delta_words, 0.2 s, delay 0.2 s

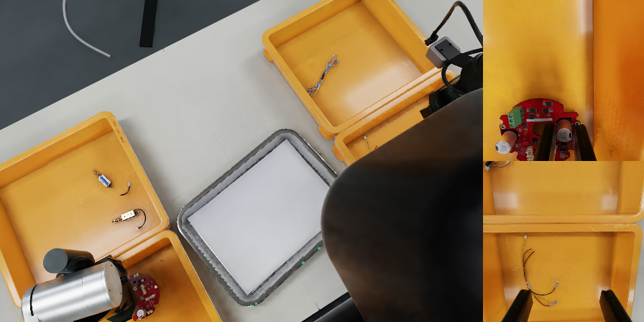R 395 678 310, -4 99 16, 86 -4 50, 65. L -243 816 -42, 0 100 0, -46 0 89, 15. Camera 851, 0 96 27, 100 0 0

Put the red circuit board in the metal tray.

L right 37 up 78 away 17 tipaway 0 close 15
